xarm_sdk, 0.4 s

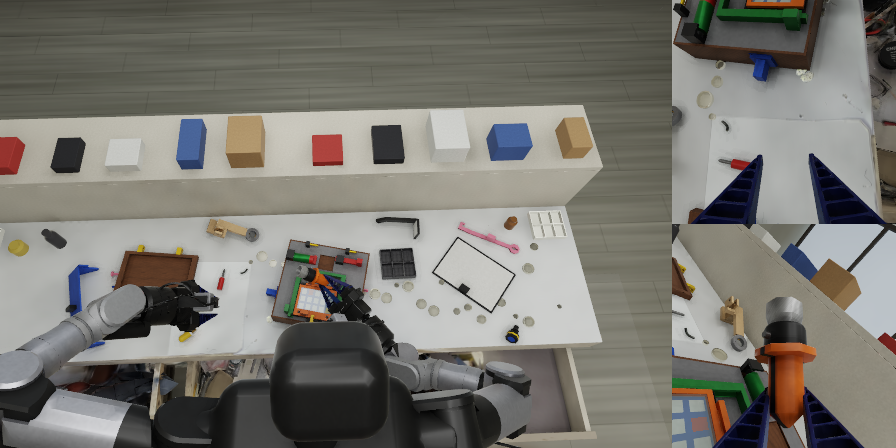R 381 -15 156, 75 67 1, 50 -57 66, 26. L 324 271 152, 19 -57 -80, -98 -1 -22, 39. Camera -1 -26 1341, 42 -2 -91, -4 -100 1
right.set_servo_cartesian([381.5, -15.4, 156.1, 89.1, -49.0, 132.4])
right.set_gripper_position(213)
left.set_servo_cartesian([324.3, 271.3, 152.4, -164.7, -33.8, -97.9])
left.set_gripper_position(320)

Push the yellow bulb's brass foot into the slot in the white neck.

right.set_servo_cartesian([381.2, -15.1, 155.8, 89.1, -49.0, 132.3])
right.set_gripper_position(0)
left.set_servo_cartesian([296.3, 327.6, 132.2, -173.2, -28.1, -78.4])
left.set_gripper_position(319)
